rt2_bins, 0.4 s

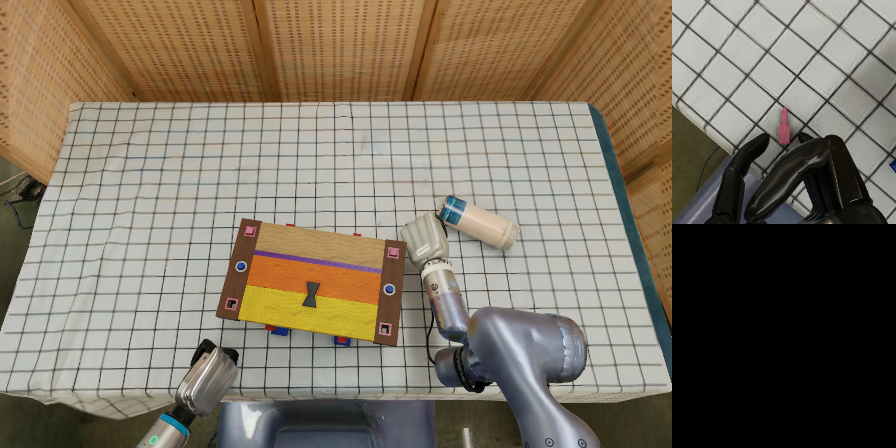R 487 -215 36, 10 -4 -99, 91 40 8, 19, tips -20 101 106, -40 119 134, -40 85 90, -52 87 72, -66 87 59. L 245 227 31, 23 26 -94, 66 -75 -5, 30, tips 16 95 111, 39 121 136, 33 85 81, 45 87 64, 61 89 53. Camera 204 -32 850, 37 1 -93, 1 -100 -1

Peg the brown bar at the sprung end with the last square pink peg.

0 127 129 117 131 122 128 194 128 128 128 128 128 128 128 128 128 128 128 128 128 128 128 127 128 117 128 128 128 187 128 128 128 128 128 128 128 128 128 128 128 128 128 128 128
